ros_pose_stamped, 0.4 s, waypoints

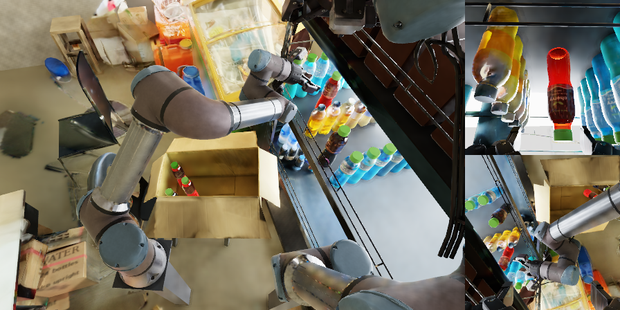R 334 -126 655, 50 -3 -86, 2 100 -2, 87. L 686 -280 247, 30 -81 -50, 94 34 3, 70. Camera -173 18 932, 57 1 -82, 6 -100 3
right_pose: {position: {x: 0.3341, y: -0.1264, z: 0.6545}, orientation: {x: 0.005, y: 0.965, z: -0.012, w: 0.261}}
right_gripper: {position: 0.0874}
left_pose: {position: {x: 0.6862, y: -0.2804, z: 0.2465}, orientation: {x: 0.504, y: 0.703, z: -0.280, w: 0.417}}
left_gripper: {position: 0.0697}

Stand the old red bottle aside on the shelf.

right_pose: {position: {x: 0.3344, y: -0.1264, z: 0.6541}, orientation: {x: 0.005, y: 0.965, z: -0.012, w: 0.261}}
left_pose: {position: {x: 0.7200, y: -0.2641, z: 0.2393}, orientation: {x: 0.503, y: 0.702, z: -0.282, w: 0.418}}
left_gripper: {position: 0.0696}
